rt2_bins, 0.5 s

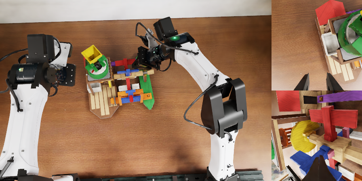R 432 17 146, 1 72 -70, 8 -70 -71, 0. L 360 243 240, 46 -6 -89, -14 -99 0, 21. Camera 19 32 914, 37 -2 -93, -4 -100 0

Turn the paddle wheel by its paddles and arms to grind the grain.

0 117 127 127 128 128 128 255 128 128 128 128 128 128 197
